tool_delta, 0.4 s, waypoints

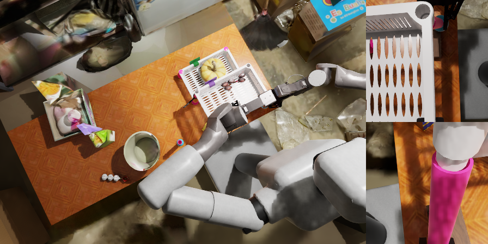R 389 1180 198, -64 71 -30, -30 12 95, 20. L 243 1034 145, 36 91 22, 46 3 -89, 12. Camera 1258, 0 100 9, 100 0 0

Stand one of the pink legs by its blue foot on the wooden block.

R513500512499515500480 L500500500500500500488
